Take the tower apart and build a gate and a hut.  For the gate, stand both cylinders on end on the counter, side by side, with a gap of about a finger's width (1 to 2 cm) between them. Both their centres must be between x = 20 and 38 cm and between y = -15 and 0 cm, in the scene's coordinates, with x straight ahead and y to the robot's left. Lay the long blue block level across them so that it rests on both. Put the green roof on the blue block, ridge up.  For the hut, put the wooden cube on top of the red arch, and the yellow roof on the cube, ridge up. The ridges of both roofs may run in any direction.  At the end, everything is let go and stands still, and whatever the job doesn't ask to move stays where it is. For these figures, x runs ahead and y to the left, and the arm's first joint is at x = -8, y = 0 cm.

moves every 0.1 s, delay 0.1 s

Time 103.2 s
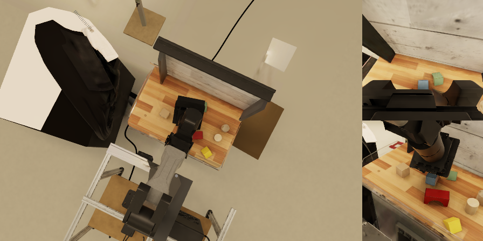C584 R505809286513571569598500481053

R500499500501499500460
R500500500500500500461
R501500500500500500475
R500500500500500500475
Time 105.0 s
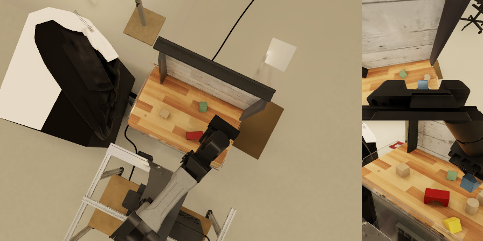C584 R530790264542571557581500441026

R506502495501504500490
R504498500502502499490
R504497501
R502498501
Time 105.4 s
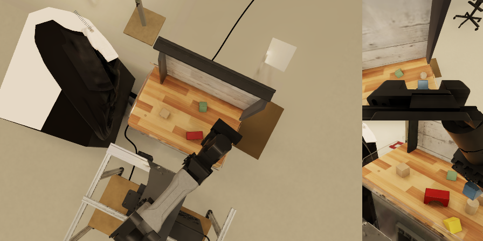C584 R531791262543572555579500438026

hold
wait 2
R506501506
R511503513
R514506517
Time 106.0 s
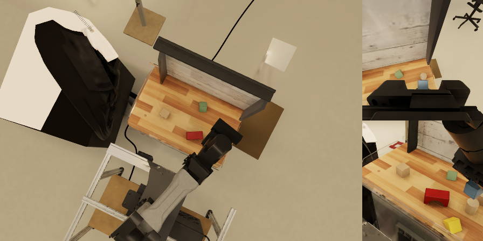C584 R532792262543571555578501438026

R516503519
R515501516503501497490
R512503513504501496490
R509505510503500496490
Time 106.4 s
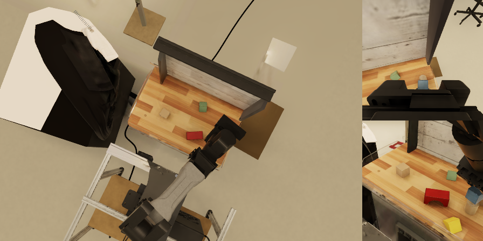C584 R534798265542574553578501437026

R505509507502500497490
R502510504
R501509503
R501504503
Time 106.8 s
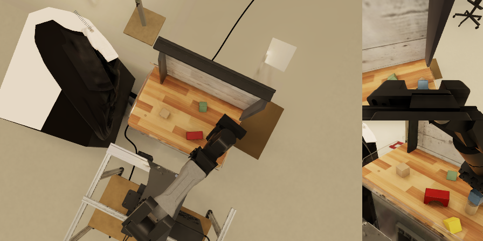C584 R536800266544572554577501436026

R501501504
R500500503
R499500502
R499501502
